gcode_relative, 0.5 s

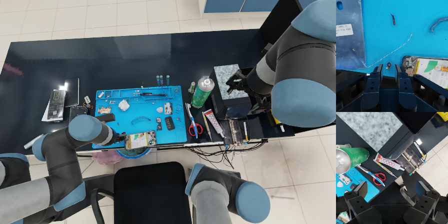R 320 -398 289, -4 0 -100, -67 -74 3, 85. L 252 98 38, 0 -1 -100, 15 -99 1, 22. Camera 138 -138 755, 31 -2 -95, -7 -100 0

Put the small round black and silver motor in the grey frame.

T2 G91 G1 X-0.4 Y-0.3 Z0.0 A-0.1 B-0.2 C-0.1 S22.3
